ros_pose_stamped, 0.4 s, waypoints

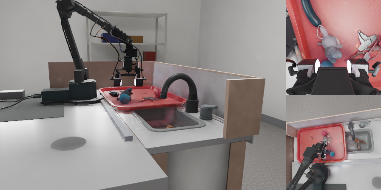R 175 -68 79, -1 0 -100, 99 -10 -1, 53. Camera -30 -948 221, 28 94 -20, 96 -29 1
pose: {position: {x: 0.1751, y: -0.0677, z: 0.0787}, orientation: {x: -0.742, y: -0.670, z: 0.003, w: 0.004}}
gripper: {position: 0.0526}

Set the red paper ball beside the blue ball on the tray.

pose: {position: {x: 0.1852, y: -0.0670, z: 0.1076}, orientation: {x: -0.872, y: -0.490, z: 0.002, w: 0.003}}
gripper: {position: 0.0537}
